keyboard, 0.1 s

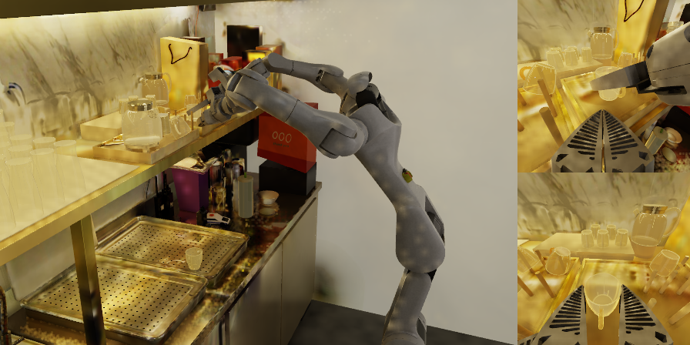R -274 490 2110, -81 54 23, 28 0 96, 68. L -244 532 2044, -52 45 72, 81 0 59, 0. Base. Camera 1069, 0 34 94, 100 0 0

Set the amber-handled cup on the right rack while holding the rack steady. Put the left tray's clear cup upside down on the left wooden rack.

R> f3 x4 L> f1
